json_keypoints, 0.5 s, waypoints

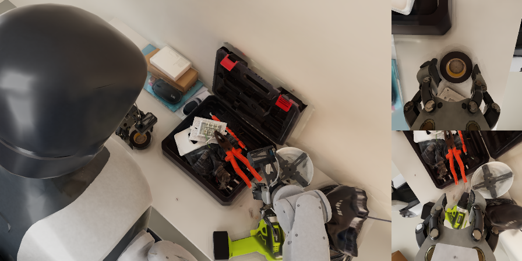R 376 -229 174, 28 50 -82, 87 -49 -1, 51. L 284 188 16, 2 -53 -85, -100 -3 0, 74. Camera -3 -321 1211, 33 29 -90, 67 -74 0
{"right": {"points": [343.2, -289.2, 273.1, 345.5, -211.8, 174.7, 407.0, -246.7, 174.2]}, "left": {"points": [281.6, 251.8, 117.8, 236.9, 186.8, 15.8, 330.8, 189.4, 16.3]}}

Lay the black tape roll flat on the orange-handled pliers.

{"right": {"points": [343.1, -289.2, 273.0, 345.0, -212.2, 174.5, 406.6, -246.4, 174.2]}, "left": {"points": [281.9, 250.3, 139.3, 257.1, 185.8, 37.6, 310.7, 187.5, 37.6]}}
